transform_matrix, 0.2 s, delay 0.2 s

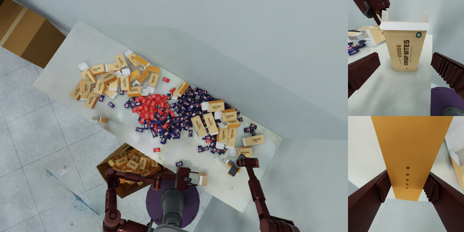R 482 -327 67, -20 -24 -95, 93 -36 -11, 40. L 313 -71 74, 16 -94 -29, -99 -17 2, 82. Camera 585 188 1441, 10 3 -99, 29 -96 0
right matrix: 0.316 0.927 -0.202 0.482 0.903 -0.359 -0.236 -0.327 -0.291 -0.108 -0.951 0.067; gripper: 0.040
left matrix: 0.068 -0.985 0.157 0.313 -0.286 -0.170 -0.943 -0.071 0.956 0.019 -0.293 0.074; gripper: 0.082

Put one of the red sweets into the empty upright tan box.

right matrix: 0.313 0.928 -0.205 0.482 0.905 -0.356 -0.232 -0.327 -0.288 -0.113 -0.951 0.086; gripper: 0.038
left matrix: 0.068 -0.985 0.156 0.313 -0.286 -0.169 -0.943 -0.072 0.956 0.019 -0.293 0.074
